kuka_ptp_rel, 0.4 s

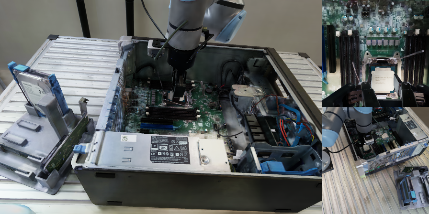R joints 57 -103 147 -132 -89 -121, 312 -36 45, 0 0 -100, -100 3 0, 41. Camera 758 -120 448, -69 7 -72, 1 100 8

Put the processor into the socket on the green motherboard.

PTP_REL {A1 -0.03, A2 0.69, A3 0.37, A4 -1.05, A5 0.00, A6 -0.03}
GRIP(0.9)
